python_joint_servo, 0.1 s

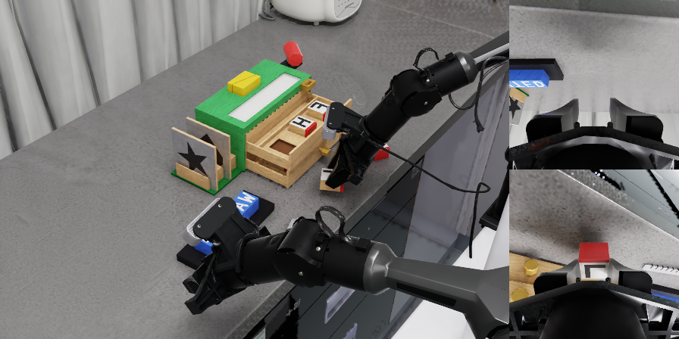R joints 47 88 -54 -13 31 24, 277 -56 46, 45 25 -86, -50 87 -1, 33. L joints 9 49 -31 -6 29 8, 256 325 117, 74 6 -67, -8 100 0, 40. Camera -188 752 806, 49 -60 -63, -78 -63 0
right.servo_j([0.813, 1.529, -0.937, -0.220, 0.540, 0.425])
right.gripper.move(0.033)
left.servo_j([0.152, 0.856, -0.542, -0.111, 0.504, 0.139])
left.gripper.move(0.040)

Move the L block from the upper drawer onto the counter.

right.servo_j([0.814, 1.545, -0.936, -0.204, 0.528, 0.417])
right.gripper.move(0.000)
left.gripper.move(0.041)
